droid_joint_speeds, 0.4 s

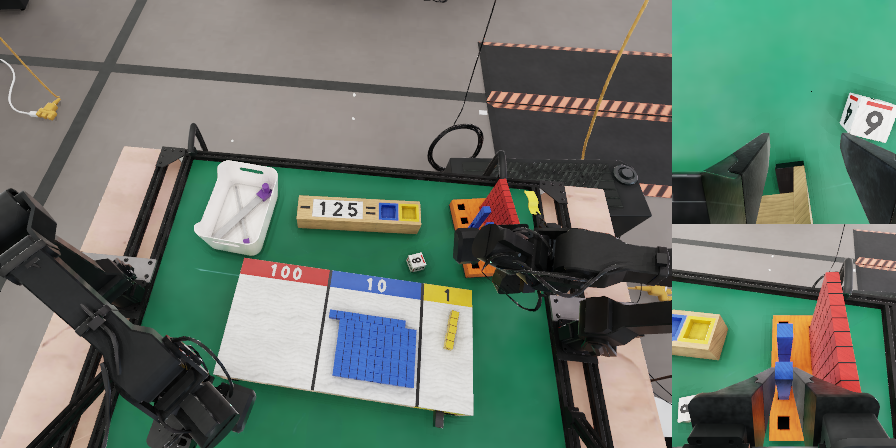R joints -12 67 42 -45 42 -120, 166 -260 140, 71 11 -70, 16 -99 1, 14. L joints -36 93 61 -54 6 66, -183 234 74, -13 -1 -99, 21 98 -4, 43. Camera -198 21 824, 45 3 -89, 9 -100 2

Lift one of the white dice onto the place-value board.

[0.00, 0.00, 0.00, 0.00, 0.00, 0.00, 1.00, -0.36, -0.11, -0.32, 0.04, -0.20, 0.16, 0.45]
